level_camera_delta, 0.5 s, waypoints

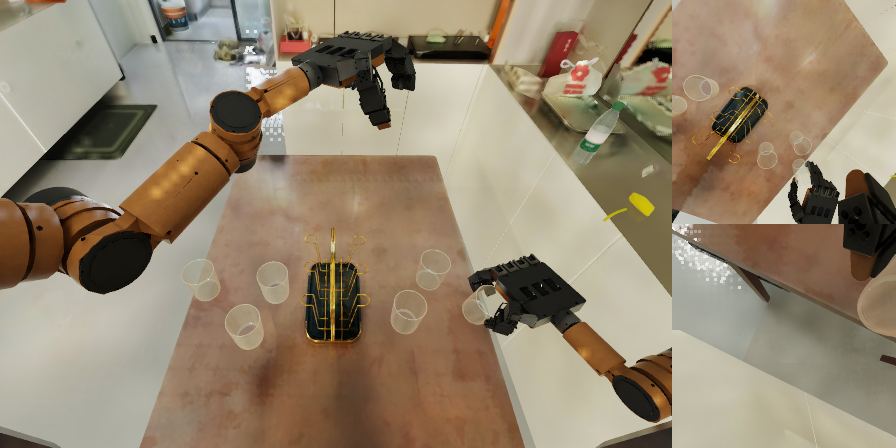R 398 736 383, -15 99 -6, -31 -10 -95, 45, tips -89 -63 157, -120 -141 143, -84 -146 144, -37 -91 42, -19 -109 35. L 106 328 611, 44 89 -12, 18 4 98, 105, tips -94 60 159, -143 171 147, -119 193 145, -37 91 43, -18 109 35. Base. Head 0 49. Camera 799, 1 74 67, 100 -2 0

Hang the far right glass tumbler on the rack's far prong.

R500471500500500500494t501500500i500500500m500500500r500500500l500500499 L500501500500500500499t499499501i501499500m501499500r500500500l500500500 B500500500 E500500
